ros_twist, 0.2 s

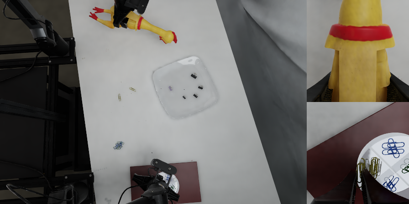R 292 -320 51, -1 0 -100, 80 -60 -1, 7. L 315 313 126, 0 0 -100, -52 -86 0, 54. Camera 319 -160 757, 4 19 -98, 98 -21 0

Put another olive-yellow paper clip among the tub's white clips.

right_twist: {linear: {x: -0.002, y: -0.004, z: -0.007}, angular: {x: -0.01, y: -0.03, z: 0.01}}
right_gripper: {position: 0.000}
left_twist: {linear: {x: 0.000, y: 0.000, z: 0.000}, angular: {x: 0.00, y: 0.00, z: 0.00}}
left_gripper: {position: 0.050}
